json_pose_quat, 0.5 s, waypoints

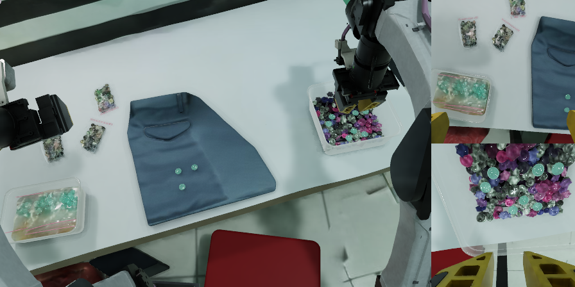R 386 -195 135, -9 -2 -100, 15 -99 0, 23. L 239 372 304, 43 19 -88, 38 -92 -1, 94. Camera 3 -3 725, 45 14 -88, 6 -99 -12
{"right": {"position": [0.386, -0.195, 0.135], "rotation": [0.005, 0.996, 0.074, -0.046], "gripper": 0.023}, "left": {"position": [0.239, 0.372, 0.304], "rotation": [0.051, -0.952, -0.188, -0.236], "gripper": 0.094}}

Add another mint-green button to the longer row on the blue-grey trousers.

{"right": {"position": [0.373, -0.205, 0.058], "rotation": [0.003, 0.994, 0.073, -0.077]}}
